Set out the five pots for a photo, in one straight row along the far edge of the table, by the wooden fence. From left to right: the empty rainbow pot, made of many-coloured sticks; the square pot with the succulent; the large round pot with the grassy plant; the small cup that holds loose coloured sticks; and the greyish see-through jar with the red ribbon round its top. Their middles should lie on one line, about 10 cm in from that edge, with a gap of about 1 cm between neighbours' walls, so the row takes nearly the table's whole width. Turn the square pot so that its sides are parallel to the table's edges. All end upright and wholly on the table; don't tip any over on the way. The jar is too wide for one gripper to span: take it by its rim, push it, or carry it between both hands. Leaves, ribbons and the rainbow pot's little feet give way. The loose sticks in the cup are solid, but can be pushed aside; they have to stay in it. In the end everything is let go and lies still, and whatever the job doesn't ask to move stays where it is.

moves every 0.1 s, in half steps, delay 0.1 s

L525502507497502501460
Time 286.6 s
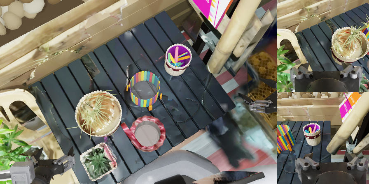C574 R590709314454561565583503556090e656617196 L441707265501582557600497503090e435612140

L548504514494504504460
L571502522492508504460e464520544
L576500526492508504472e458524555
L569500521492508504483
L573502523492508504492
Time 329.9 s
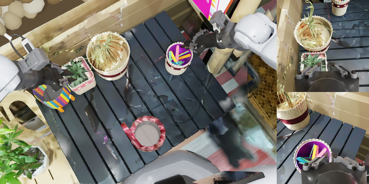C574 R540731361446580525547505588008e634642277 L448712321540587528550505414020e405593228

R496482505
R499498502
hold
R483496511
R467494520
R444490530
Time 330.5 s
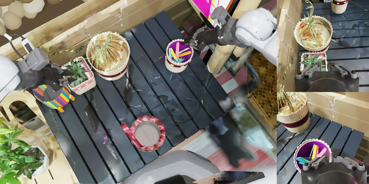C574 R538727362446580525547505588008e634641278 L448712321540587528550505414020e405593228

R436492534
R439492533
R441496533
R438500535e448496543
R439498533e451492541
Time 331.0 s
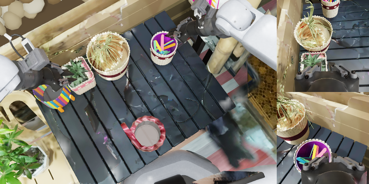C574 R524726369445580525547505588008e622643285 L448712321540587528550505414020e405593228

R441504533
R438510535
R439510531
R454514528
R464518523
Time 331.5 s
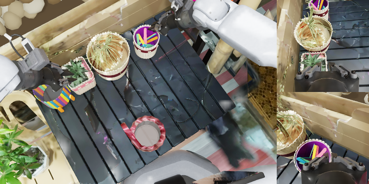C574 R509728377445580525547505588008e607643294 L448712321540587528550505414020e405593228

R471518515
R484510509
R493514506e490490511
R496518505e492492510
R497518503
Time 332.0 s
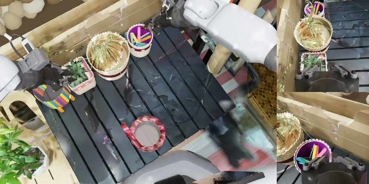C574 R504732380445580525547505588007e600642296 L448712321540587528550505414020e405593228

R495514502
R495512502
R495512502
R496512500
R496510500
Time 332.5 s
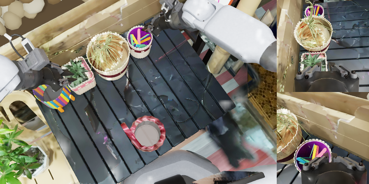C574 R503736380446580525547505588007e597642297 L448712321540587528550505414020e405593228

R496504500
R496500500
hold
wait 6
R500500500500500500514
R500498500500500500514
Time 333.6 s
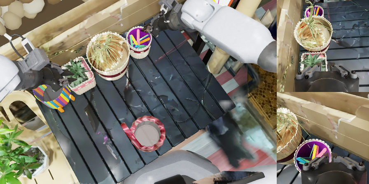C574 R503737380445580525547505588008e596642297 L448712321540587528550505414020e405593228

R500500500500500500512
hold
hold
hold
hold
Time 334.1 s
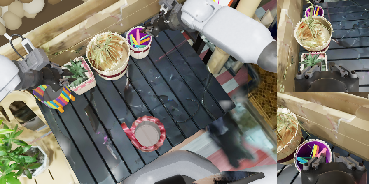C574 R503737380445580525547505588020e597642297 L448712321540587528550505414020e405593228

R504494500
R508488496
R532460488500500500510
R551432478500502500510
R543432469502500501507
R519448454500496500500
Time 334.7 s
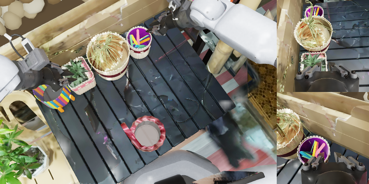C574 R510728377447581525548504588029e607641295 L448712321540587528550505414020e405593228

R509468441498494499500e555486489
R508472443e553484490
R508482433500494496500
R505484423497494497500
R503486429498496499500
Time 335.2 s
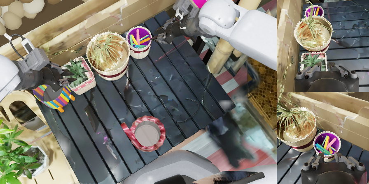C574 R513721363447582523545504589029e621639291 L448712321540587528550505414020e405593228

R506488432499496497500
R506490427e543466505
R508492433499494497500
R507496430499494497500
R506494427497496497500
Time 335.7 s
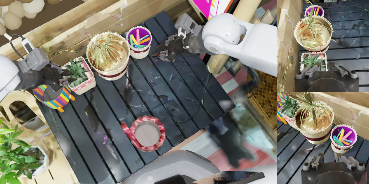C574 R514719345448583520542504591029e630634289 L448712321540587528550505414020e405593228

R506498426497494497500e526472505
R509496431500494496500
R507496428499496497500
R506498427497496497500
R508500426497496497500e518478503
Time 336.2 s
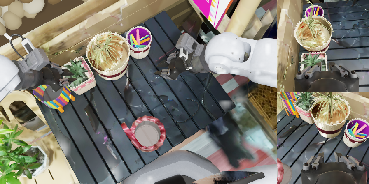C574 R515718329449584517539504592029e636631287 L448712321540587528550505414020e405593228

R507498428499494497500
R507500430499494497500
R507500428497496497500
R507502424497496497500e511484504
R507502428497496497500e507480511
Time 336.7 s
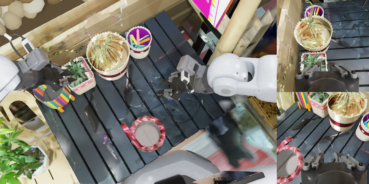C574 R517718312451586515536505593029e639629286 L448712321540587528550505414020e405593228

R505502434497494497500
R505502440
R505504446
R504504455499498497500e496486516
R502502471e491476529
